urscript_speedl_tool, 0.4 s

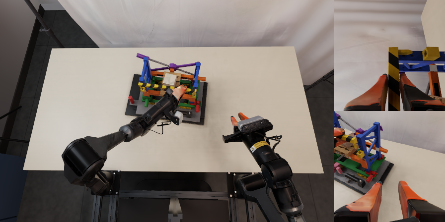R 229 689 212, -22 50 84, 96 -4 27, 26. L 43 726 344, 73 0 68, 2 100 -3, 14. Camera 980, -3 94 33, 100 3 0

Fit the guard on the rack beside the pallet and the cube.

speedl(in_tool([0.000, 0.001, 0.000, 0.00, 0.00, 0.00]), a=5) # right
rq_move(188) # right
speedl(in_tool([0.001, 0.030, 0.004, 0.00, 0.02, -0.01]), a=5) # left
rq_move(255) # left
